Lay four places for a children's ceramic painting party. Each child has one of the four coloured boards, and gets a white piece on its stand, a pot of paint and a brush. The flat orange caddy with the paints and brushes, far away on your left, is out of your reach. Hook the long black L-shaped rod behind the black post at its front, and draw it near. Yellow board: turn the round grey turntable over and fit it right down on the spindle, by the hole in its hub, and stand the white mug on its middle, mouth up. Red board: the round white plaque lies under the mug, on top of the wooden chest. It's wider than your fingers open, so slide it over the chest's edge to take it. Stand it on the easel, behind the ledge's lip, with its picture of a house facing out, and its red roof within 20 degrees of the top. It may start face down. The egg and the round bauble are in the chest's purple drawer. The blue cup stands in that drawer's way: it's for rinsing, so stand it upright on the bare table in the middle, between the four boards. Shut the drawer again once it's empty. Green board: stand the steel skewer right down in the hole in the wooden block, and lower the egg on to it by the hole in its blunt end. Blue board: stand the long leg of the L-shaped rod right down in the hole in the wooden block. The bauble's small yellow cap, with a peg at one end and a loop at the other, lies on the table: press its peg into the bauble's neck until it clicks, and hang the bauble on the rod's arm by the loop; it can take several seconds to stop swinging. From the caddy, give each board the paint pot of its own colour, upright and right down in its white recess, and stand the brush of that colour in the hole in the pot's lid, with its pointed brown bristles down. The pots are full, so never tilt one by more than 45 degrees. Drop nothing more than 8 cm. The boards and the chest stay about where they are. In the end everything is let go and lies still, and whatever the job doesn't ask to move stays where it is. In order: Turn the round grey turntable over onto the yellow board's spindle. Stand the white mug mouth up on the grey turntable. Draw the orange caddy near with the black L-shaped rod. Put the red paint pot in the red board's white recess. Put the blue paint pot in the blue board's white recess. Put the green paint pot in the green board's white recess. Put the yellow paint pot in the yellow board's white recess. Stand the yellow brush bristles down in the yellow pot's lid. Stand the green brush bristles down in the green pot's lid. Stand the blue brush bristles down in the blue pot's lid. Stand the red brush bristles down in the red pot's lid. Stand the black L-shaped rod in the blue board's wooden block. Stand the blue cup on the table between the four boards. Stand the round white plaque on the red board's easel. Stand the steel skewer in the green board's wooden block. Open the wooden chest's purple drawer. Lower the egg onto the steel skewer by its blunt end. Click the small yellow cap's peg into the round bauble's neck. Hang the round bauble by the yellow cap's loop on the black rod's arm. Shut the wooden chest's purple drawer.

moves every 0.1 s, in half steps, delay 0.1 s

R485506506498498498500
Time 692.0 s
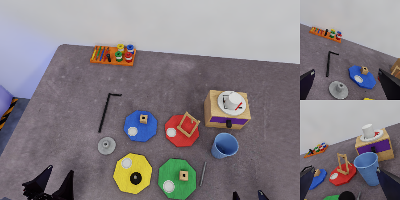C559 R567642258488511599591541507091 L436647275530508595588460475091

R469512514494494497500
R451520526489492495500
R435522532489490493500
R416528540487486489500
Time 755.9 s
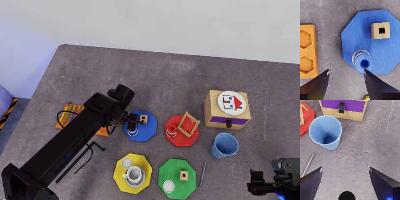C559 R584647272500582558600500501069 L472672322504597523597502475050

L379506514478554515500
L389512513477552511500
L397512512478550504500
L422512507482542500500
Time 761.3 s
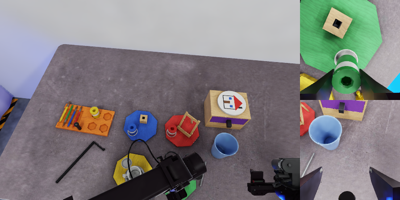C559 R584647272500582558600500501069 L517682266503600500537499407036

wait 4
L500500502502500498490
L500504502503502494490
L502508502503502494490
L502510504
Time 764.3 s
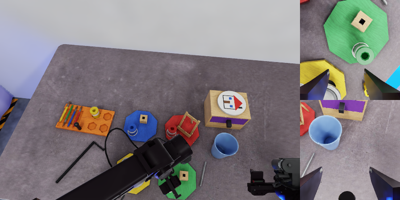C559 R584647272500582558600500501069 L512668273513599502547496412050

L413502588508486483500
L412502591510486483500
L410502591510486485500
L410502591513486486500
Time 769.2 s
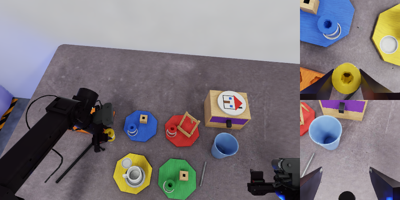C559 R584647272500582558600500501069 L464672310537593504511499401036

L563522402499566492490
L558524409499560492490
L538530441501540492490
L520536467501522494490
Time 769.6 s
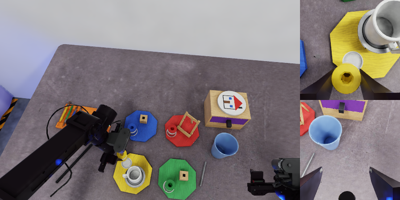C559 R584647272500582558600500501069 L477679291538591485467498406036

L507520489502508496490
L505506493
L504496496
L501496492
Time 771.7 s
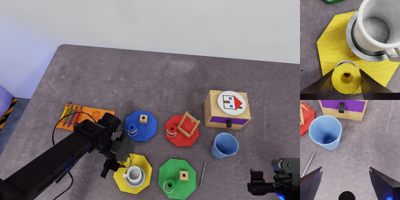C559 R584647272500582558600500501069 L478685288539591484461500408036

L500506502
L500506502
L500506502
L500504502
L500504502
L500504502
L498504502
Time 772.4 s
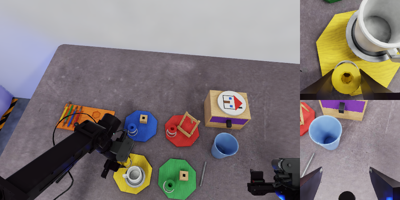C559 R584647272500582558600500501069 L478686288539590484461500408036

L498504502
L500500500
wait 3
L500500500500500500516
L500500500500500500516
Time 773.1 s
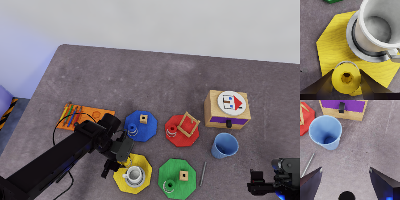C559 R584647272500582558600500501069 L478686288540590483461500408037

L500500500500500500510
hold
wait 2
L490474503
L483450506500498500500
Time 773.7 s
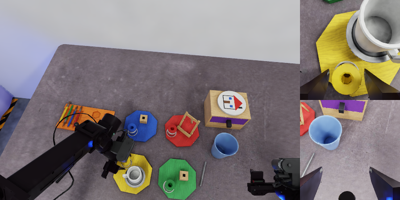C559 R584647272500582558600500501069 L478686288540590483461500408050

L451444514500478498500
L425454517498460498500
L398468522496438496500
L386474525495426494500
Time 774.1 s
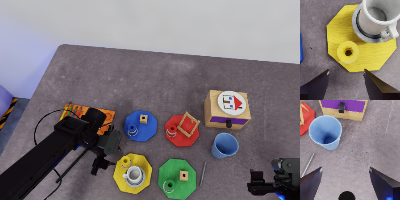C559 R584647272500582558600500501069 L468677291542590491478501402050

L381478534495422493500
L386478539497422490500
L391488549497424488500
L394494560499426488500
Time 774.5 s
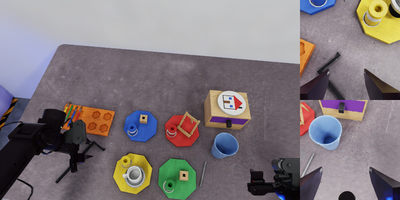C559 R584647272500582558600500501069 L444673297544589511528498404050

L402506576501430488500
L409514585500432486500
L414518596502436486466
L417520602504438485466
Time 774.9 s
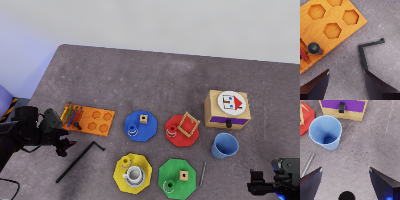C559 R584647272500582558600500501069 L425676310540587529568493427043

L419522602506440483480
L417522602506440483500
L430516589506448485500
L440512575507456487500
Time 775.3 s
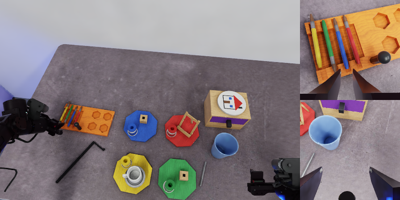C559 R584647272500582558600500501069 L411681326534583543588488454017

L458506551505470491500
L468502536506480495500
L484498520504490500500
L489498511
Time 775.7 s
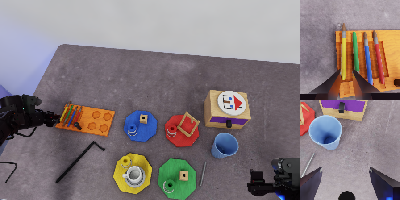C559 R584647272500582558600500501069 L403684336530580551595482473017

L493498507
L495498507
L495498507
L495498507
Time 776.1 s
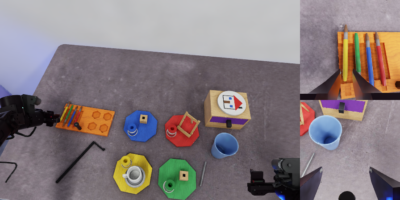C559 R584647272500582558600500501069 L403684336529580552595482474017

L494498505
L496498502
hold
hold
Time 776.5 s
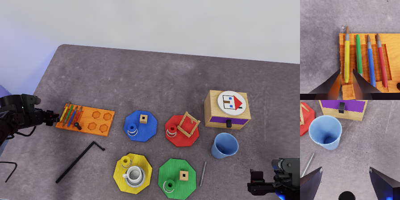C559 R584647272500582558600500501069 L402684337529580553595483474017

hold
L505512509
L510526517500502500500
L515534522
L517534522500504500500
L515528522
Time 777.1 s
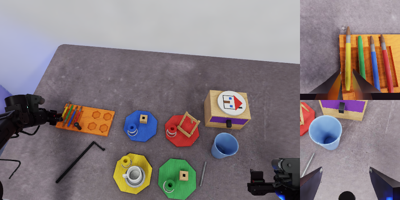C559 R584647272500582558600500501069 L403689340529580552595483474017

L512524521
L508514513
L505504506
L504504500498502498483
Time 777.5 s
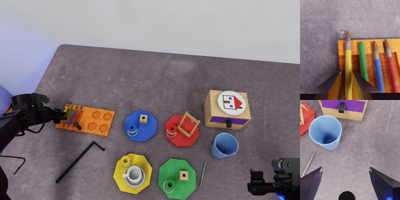C559 R584647272500582558600500501069 L405692343529580553595483473017

L504504498498502498483
L506504495498502500493
L506504495498502500493
L506504495498502500493
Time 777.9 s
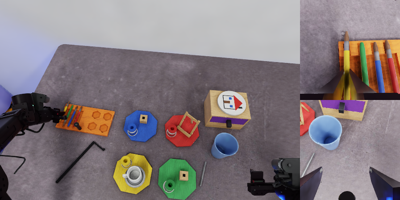C559 R584647272500582558600500501069 L405692343529580553595483473008

L507478493498500498493
L509452493496500496493
L535432474484494482493
L558426459474488469493
L586432438459482456493
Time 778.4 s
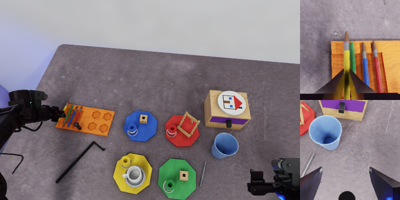C559 R584647272500582558600500501069 L407686341531581549594479474008

L597434429448478454493
L600432424442476454493
L600432422441474456494
L600436420437472461494
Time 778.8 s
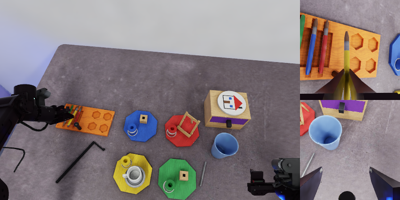C559 R584647272500582558600500501069 L424674329549582529586450496007

L600440420433472463494
L601448418428470470494
L601456418423470475494
L601466418419470481494
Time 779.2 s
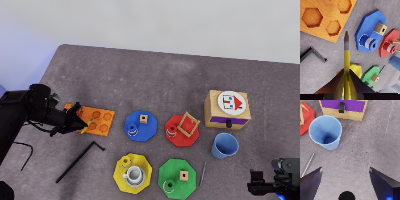C559 R584647272500582558600500501069 L446663313566575501569439539007

L600472420418470485494
L598480420417472493494
L598484420415472498494
L586492428420476505494
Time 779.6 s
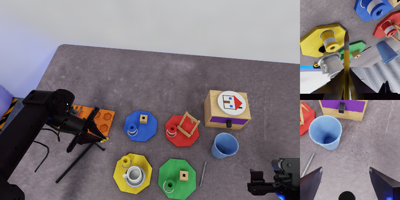C559 R584647272500582558600500501069 L465658298573564477556463574007

L577496437426480508494
L548518460451486508494
L524534477470490505494
L504526496488494503494
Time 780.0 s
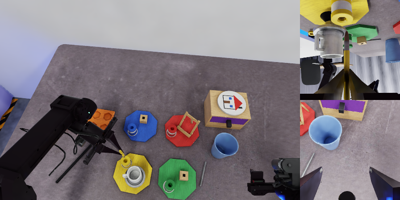C559 R584647272500582558600500501069 L478660288574555461549496587007

L502508500494496501494
hold
L500496496
L500498496
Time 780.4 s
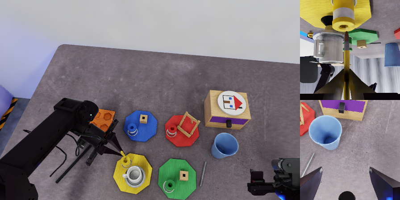C559 R584647272500582558600500501069 L479663289574554461547498588007

L500496496
L500496498
hold
hold
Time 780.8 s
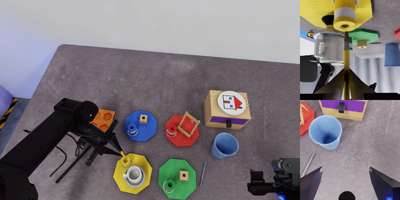C559 R584647272500582558600500501069 L479663288574554461547500588007

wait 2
L500502498
L500504498
L500510498
L500514500
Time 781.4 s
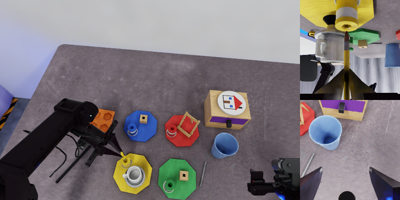C559 R584647272500582558600500501069 L479663288574554460547500588007

L500516502
L500518502
L500520502
L500522502
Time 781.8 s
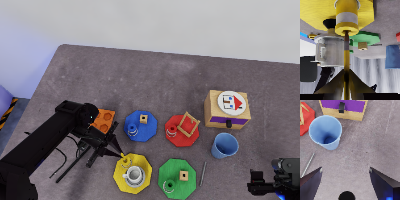C559 R584647272500582558600500501069 L479666288575554461547500588007

L500520502
L500520502
L500520502
L500522502
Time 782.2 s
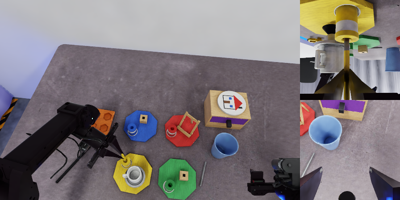C559 R584647272500582558600500501069 L479668288575554461547500588007

L500522502
L500520502
L500520502
L500520502
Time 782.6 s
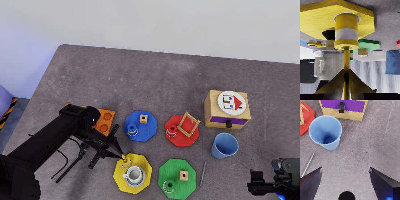C559 R584647272500582558600500501069 L479672288575554461547500588007

L500522500
L500522500
L500520502
L500516502
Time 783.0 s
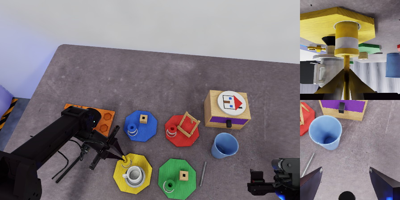C559 R584647272500582558600500501069 L479675288575554461547500588007

L498510500
L498506500
L500506500
L500506500
L500506500
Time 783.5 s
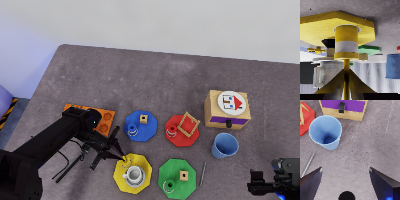C559 R584647272500582558600500501069 L479676288575554461547500588007

L500504500
hold
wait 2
L498502500500500500515
L498502500500500500515
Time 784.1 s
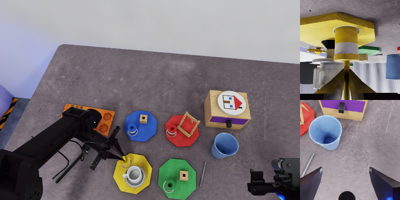C559 R584647272500582558600500501069 L479676288575554461547500588009

L498502500500502500511
L500500500
hold
hold
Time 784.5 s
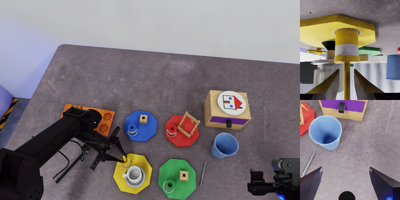C559 R584647272500582558600500501069 L479677288575553460547500588021

hold
L479486512504500500500
L458472523508502501500
L432466540530510501500
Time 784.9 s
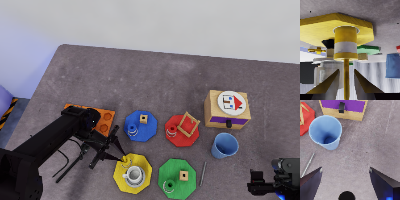C559 R584647272500582558600500501069 L477675289575554461547498588021

L421466545550520500500
L408464555567528502500
L404460559575532504500
L400466562578536509500
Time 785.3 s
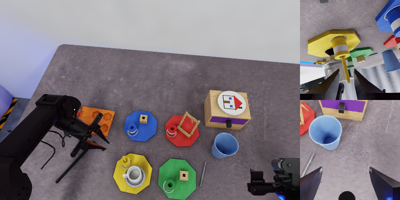C559 R584647272500582558600500501069 L461668300571566473556471578021

L399474564576540515500
L397492566575542522500
L395506568573544526500
L396530574570544530500
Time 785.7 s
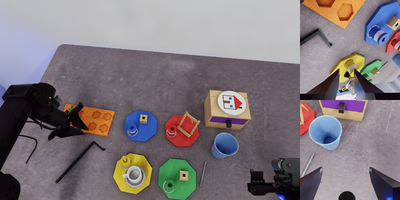C559 R584647272500582558600500501069 L444664310561579490572450548021

L398544578566544535500
L398558578561542537495
L400564578557540540495
L411556570549536539500
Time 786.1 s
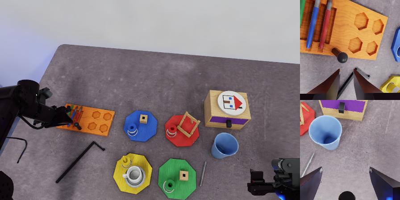C559 R584647272500582558600500501069 L422673323541590512591459503018

L423548565543532537500
L445532549529522527500
L464520536520514518500
L482508522511508509500
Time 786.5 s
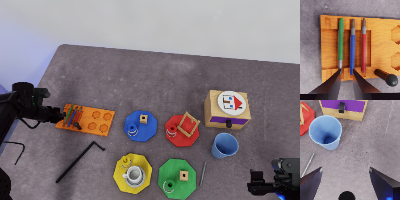C559 R584647272500582558600500501069 L409681332526593526596479480017

L494504515506504503500
L497502510
L497498510
L497498510
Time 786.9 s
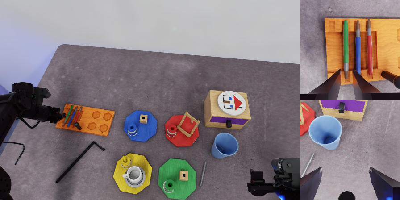C559 R584647272500582558600500501069 L407682333524593527596482478017

L497498510
L499498508
L500498504
hold
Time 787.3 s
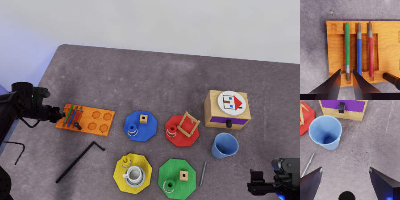C559 R584647272500582558600500501069 L407682334524593528596483477017

hold
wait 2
L505514506
L509530511
L514542513
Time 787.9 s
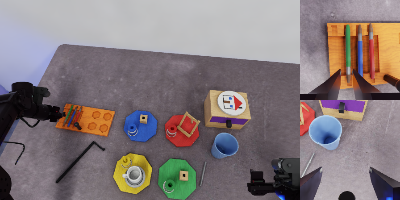C559 R584647272500582558600500501069 L407682335524593529596483477017

L515544510
L513536511
L511532511
L507520507
